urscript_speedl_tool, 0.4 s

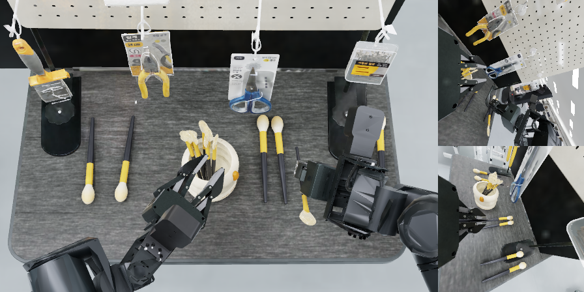R 148 990 374, -29 81 51, 92 37 -7, 7. L -18 910 343, 52 18 84, 76 35 -55, 26. Camera 1143, 0 92 39, 100 0 0

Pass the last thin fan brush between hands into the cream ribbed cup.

speedl(in_tool([-0.011, -0.117, -0.038, 0.28, -0.38, 0.18]), a=5) # right
rq_move(255) # right
speedl(in_tool([0.042, 0.020, -0.037, 0.01, 0.23, 0.42]), a=5) # left
rq_move(194) # left
